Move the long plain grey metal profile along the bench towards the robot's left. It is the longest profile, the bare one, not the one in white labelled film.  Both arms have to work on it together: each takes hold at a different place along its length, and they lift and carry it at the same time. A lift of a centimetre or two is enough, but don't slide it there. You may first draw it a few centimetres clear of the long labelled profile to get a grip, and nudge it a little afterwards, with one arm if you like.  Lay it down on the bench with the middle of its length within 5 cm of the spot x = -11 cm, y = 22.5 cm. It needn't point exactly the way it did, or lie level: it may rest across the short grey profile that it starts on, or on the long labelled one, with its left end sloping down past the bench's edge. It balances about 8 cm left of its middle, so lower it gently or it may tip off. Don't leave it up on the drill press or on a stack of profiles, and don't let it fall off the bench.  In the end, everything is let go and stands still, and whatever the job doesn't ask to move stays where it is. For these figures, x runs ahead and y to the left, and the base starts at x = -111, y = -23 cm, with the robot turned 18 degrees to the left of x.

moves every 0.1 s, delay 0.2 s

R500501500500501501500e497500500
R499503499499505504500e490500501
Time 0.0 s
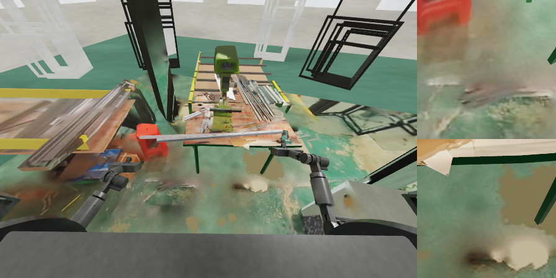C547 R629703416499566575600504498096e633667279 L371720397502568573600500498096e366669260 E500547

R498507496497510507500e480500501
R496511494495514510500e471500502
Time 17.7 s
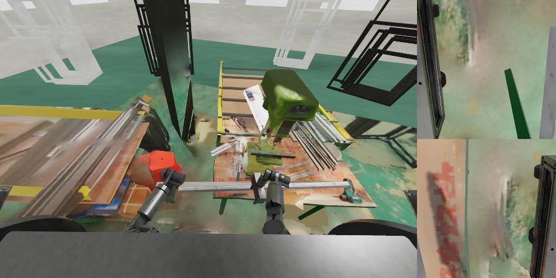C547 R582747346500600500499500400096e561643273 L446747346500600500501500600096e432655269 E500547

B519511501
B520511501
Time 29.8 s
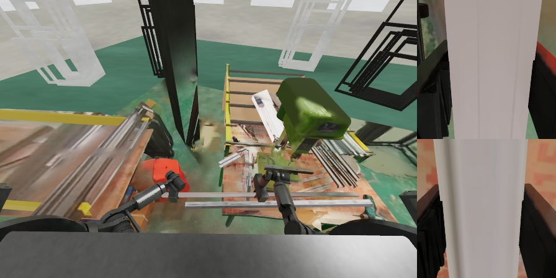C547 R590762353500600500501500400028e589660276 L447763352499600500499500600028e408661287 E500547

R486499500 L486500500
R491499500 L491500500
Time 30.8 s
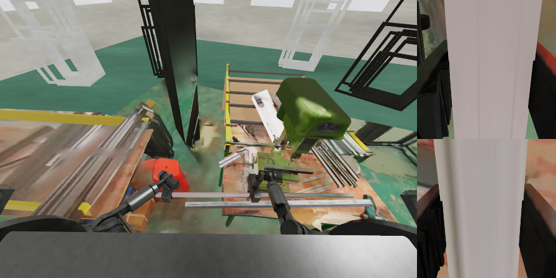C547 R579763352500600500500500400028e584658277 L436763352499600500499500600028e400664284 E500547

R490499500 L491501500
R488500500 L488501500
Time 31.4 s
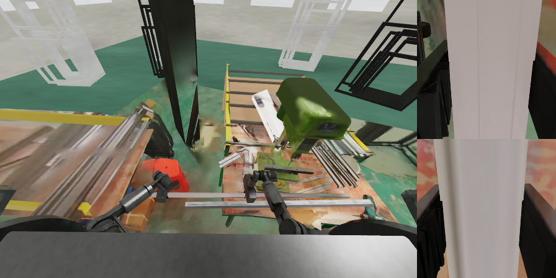C547 R571763352500600500500500400028e583657277 L428764352499600500499500600028e395665282 E500547

R487500500e501500502 L487503500500500499490
R492500500500500499490 L491501500
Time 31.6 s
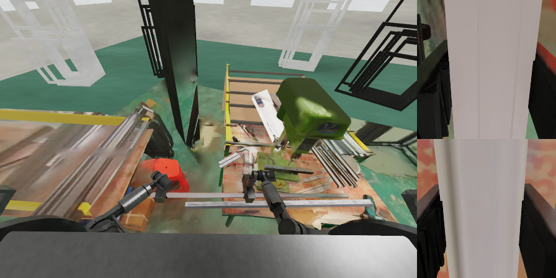C547 R569763352500600500500500400028e582657278 L426765352499600500499500600028e394666282 E500547

R491500500 L491503500
R488501500 L489505500
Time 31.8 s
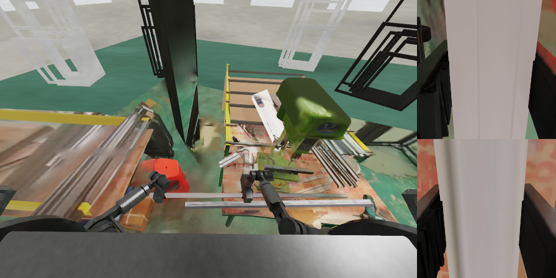C547 R567763352500600500500500400028e582657278 L424765352500600500500500600028e392666281 E500547

R487501500500500499490 L487506499500500499490
R492501500 L491504500
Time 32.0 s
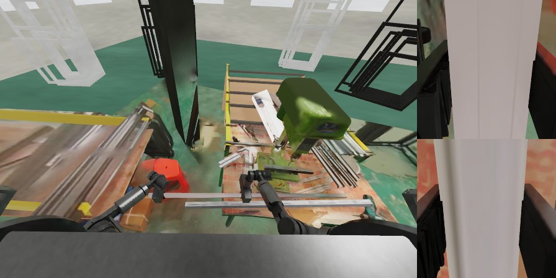C547 R565763352501600500500500400028e582656279 L421766352500600500499500600028e391666281 E500547

R493501500e503501502 L493506500
R492502500500500499490e503501504 L493509500500500499490
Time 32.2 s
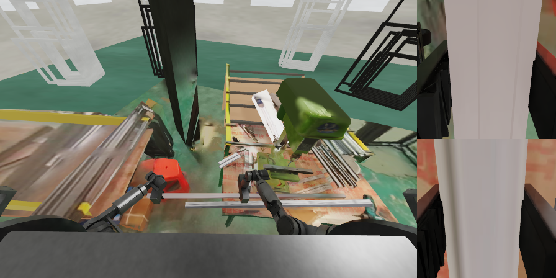C547 R562764352501600500500500400028e581656280 L419767352501600500500500600028e389667280 E500547

R493503500501500498490 L492510500500500498490
R495501500 L494506500
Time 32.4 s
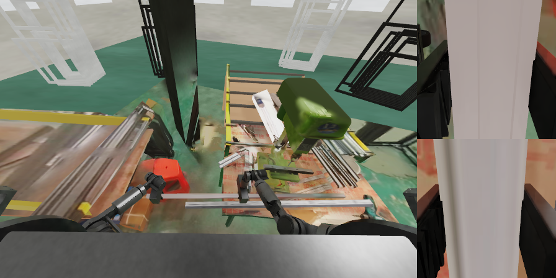C547 R560764351502600500500500400028e581656281 L417769352502600500499500600028e388667281 E500547

R496502500500499499490 L496507500
R497503501500500498490 L497511500500499499490
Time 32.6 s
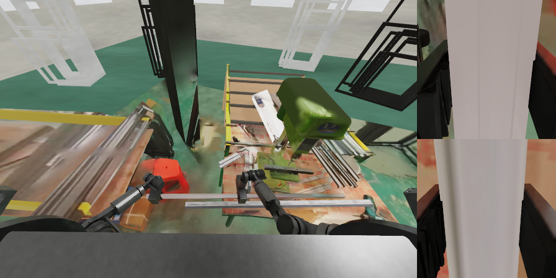C547 R559765351503600500499500400028e581655281 L416771352503600500500500600028e387667281 E500547

R497502501 L498510500500499498490
R497502500500500499490 L498509500
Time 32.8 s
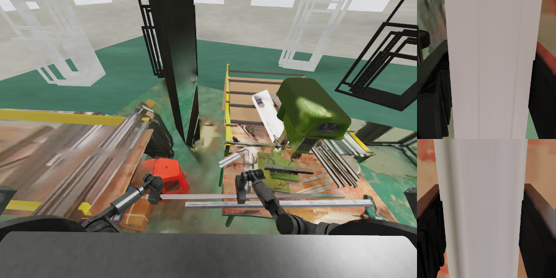C547 R558765351504600500499500400028e581655282 L415772352503600500500500600028e387667281 E500547

R498502500 L498508500499500499490
R499502501500500499490 L499507500
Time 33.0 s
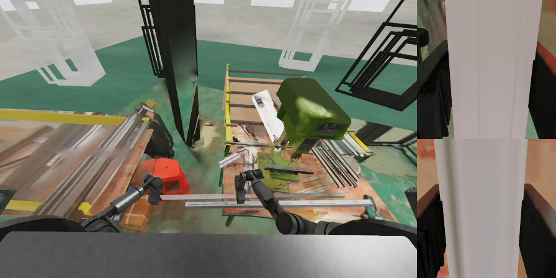C547 R558766351505600500500500400028e581655283 L415775352505600500499500600028e386667282 E500547

R500502501 L500507501500500499490
R499501501500500499490 L500507500
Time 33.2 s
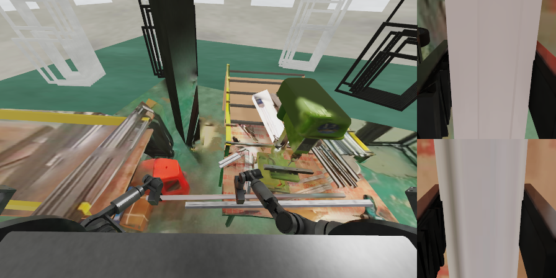C547 R557767351506600500499500400028e581655284 L414777352505600500499500600028e387666283 E500547

R499501500 L500506500500500499490
R500501501500500499490e505501504 L500505500
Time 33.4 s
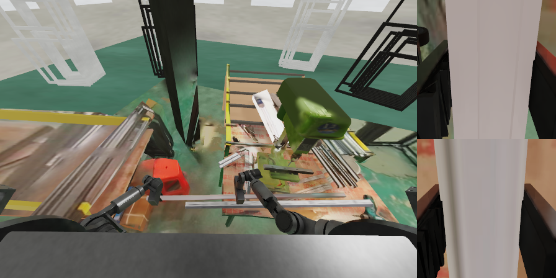C547 R557767351507600500499500400028e581654285 L414779352506600500499500600028e387666284 E500547

Re505502504 L500503500
R501501501 L501503500500500499490
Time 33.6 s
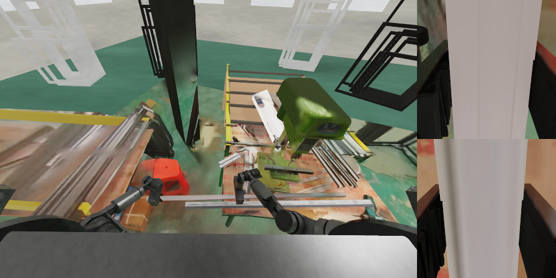C547 R557767351507600500500500400028e581654285 L414780352507600500499500600028e387666284 E500547

L500504500
R500500501500500499490 L500503501
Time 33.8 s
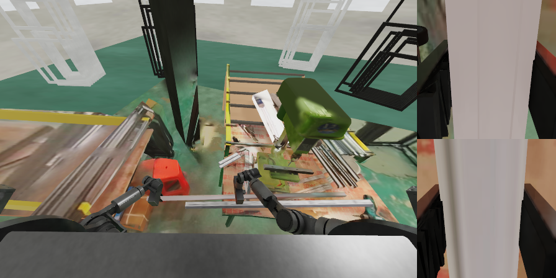C547 R557768351508600500499500400028e582654286 L414781352507600500499500600028e387666284 E500547

R500501501 L500503501
L500503500
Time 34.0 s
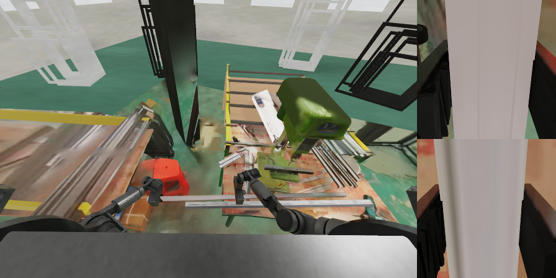C547 R557768351508600500499500400028e582654287 L414782352508600500500500600028e387666285 E500547

L501502500500500499490
L501502500
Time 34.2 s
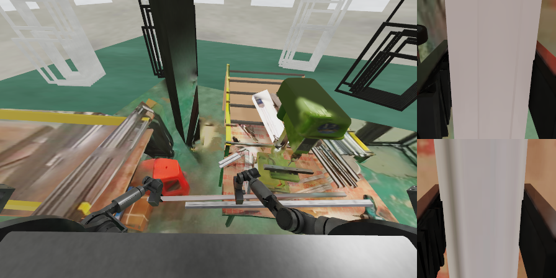C547 R557768351509600500499500400028e582654287 L414782352508600500500500600028e387666285 E500547

R500500500 L500502500
R500501500500500499490 L500502500
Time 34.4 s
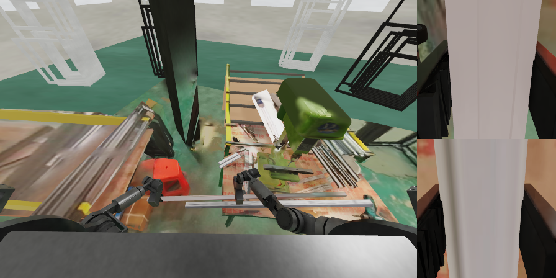C547 R557768351509600500499500400028e582654287 L415783352509600500500500600028e387666286 E500547

L500502500
L500502500
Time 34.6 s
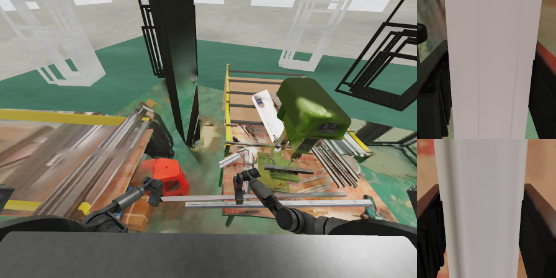C547 R557768351509600500499500400028e582654287 L415783352509600500500500600028e387665286 E500547

R500500500
R500501500 L500501500500500499490
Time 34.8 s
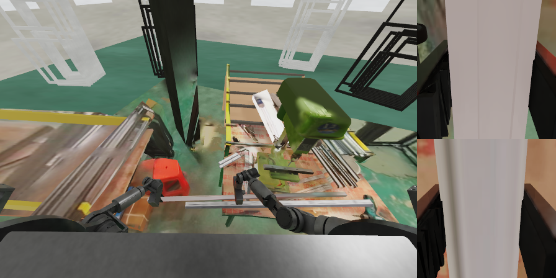C547 R557769351509600500499500400028e582654288 L415784352509600500500500600028e388665286 E500547

L500502500
L500502500
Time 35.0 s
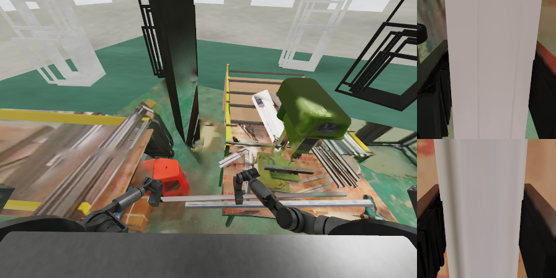C547 R557769351510600500499500400028e582654288 L415784352509600500500500600028e388665286 E500547

R500500501500499499490 L501502501
L500502501
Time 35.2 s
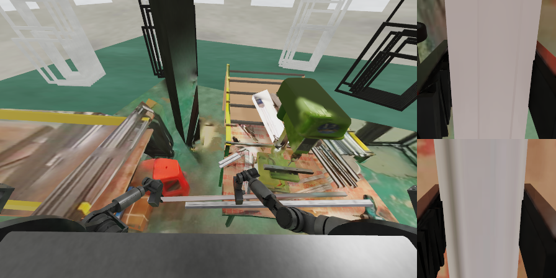C547 R557769351510600500499500400028e582654288 L415785352510600500500500600028e388665287 E500547

L500500500
hold
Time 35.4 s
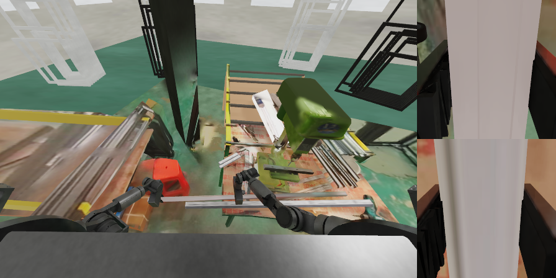C547 R557769351510599500500500400028e582654289 L415785352510600500500500600028e388665287 E500547

hold
hold
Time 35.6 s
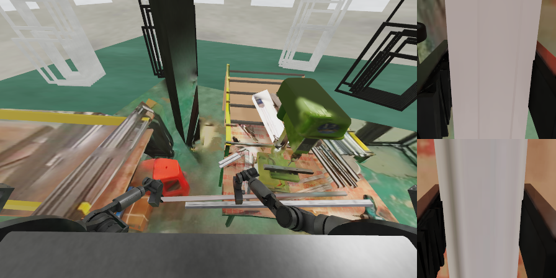C547 R557769351510599500500500400028e582654289 L415785352510600500500500600028e388665287 E500547

R500500500500500500516 L500500500500500500528
R500500500500500500516 L500500500500500500528
R500500500500501500510 L500500500500500500518
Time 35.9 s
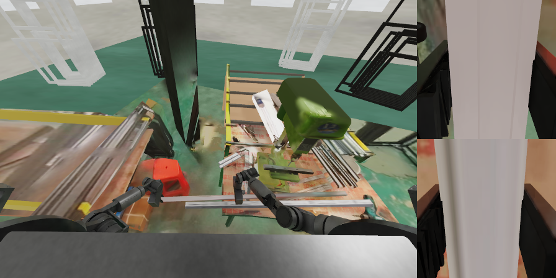C547 R557769351510599500500500400030e582654289 L415785352510600500499500600033e388665287 E500547

hold
hold
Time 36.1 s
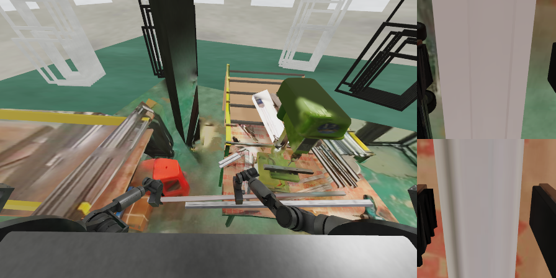C547 R557769351510599500500500400043e582654289 L415785352510600500499500600055e388665287 E500547

hold
R500487500 L500487500
R500475500 L500475500
R498466498 L500466500
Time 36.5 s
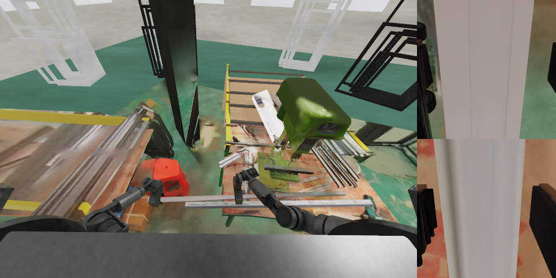C547 R557768352511599500500500400043e582654288 L415784352510600500499500600055e387665286 E500547

R499458498 L500457500
R498459499500500500517 L500459500501500499505
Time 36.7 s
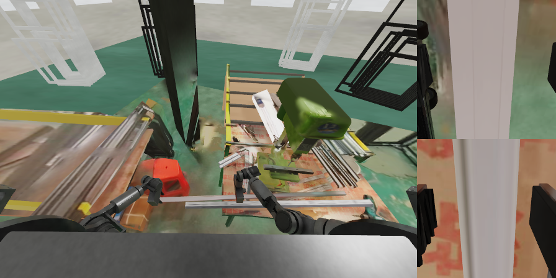C547 R558761352511599500499500400043e580654284 L415777352510600500499501600055e385666283 E500547

R498461500500500500517 L500462500501500499505
R499479501 L500479500
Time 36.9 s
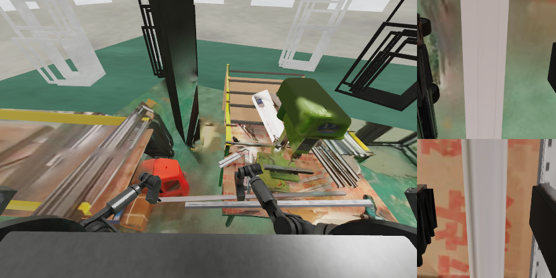C547 R557751352511599500499500400050e577654279 L415768352510600500499500600057e383667279 E500547

R499497500e504503498 L500496501
Re505503499
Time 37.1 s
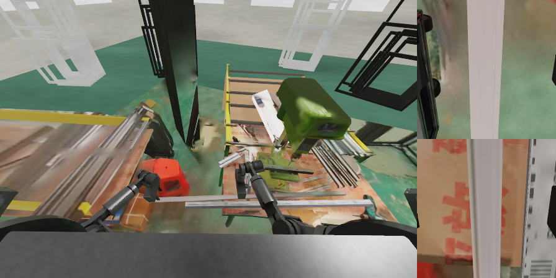C547 R557744352511599500500500400060e575653277 L415761352510599500499500600060e382668277 E500547

hold
hold
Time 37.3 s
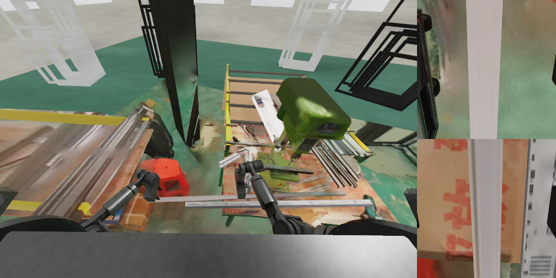C547 R557744352511599500500500400060e576654277 L415760352511599500499500600060e382668277 E500547

hold
hold
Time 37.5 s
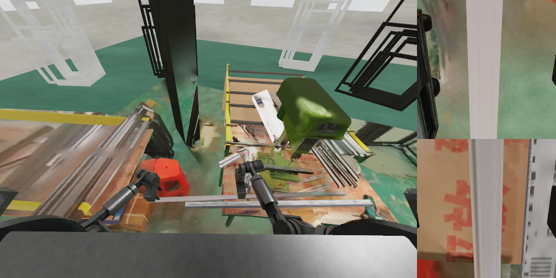C547 R557744352511599500500500400060e576654277 L415760352511599500499500600060e382668277 E500547

hold
hold
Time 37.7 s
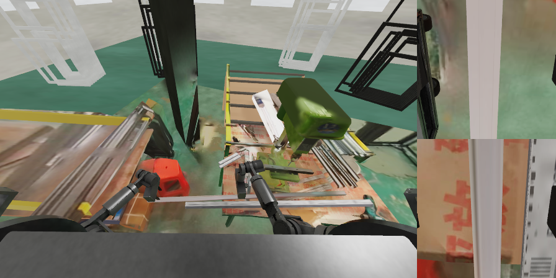C547 R557744352511599500500500400060e576654277 L415760352511599500499500600060e382668277 E500547

hold
hold
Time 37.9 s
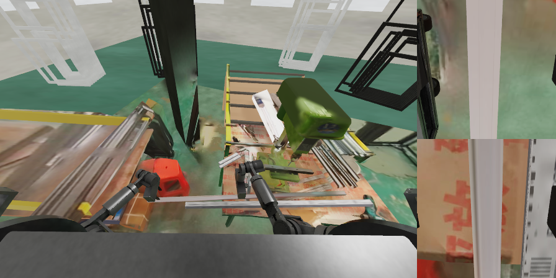C547 R557744352511599500500500400060e576654277 L415760352511599500499500600060e382668277 E500547

hold
hold
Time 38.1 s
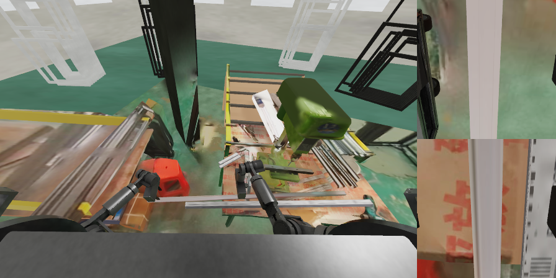C547 R557744352511599500500500400060e576654277 L415760352511599500499500600060e382668277 E500547

hold
hold
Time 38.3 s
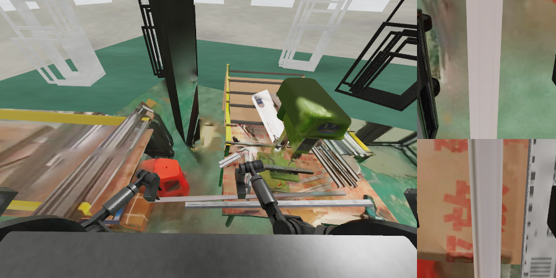C547 R557744352511599500500500400060e576654277 L415760352511599500499500600060e382668277 E500547

hold
hold
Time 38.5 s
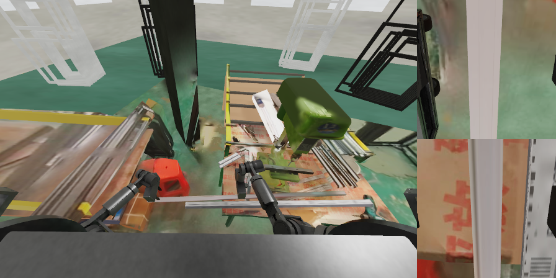C547 R557744352511599500500500400060e576654277 L415760352511599500499500600060e382668277 E500547

done
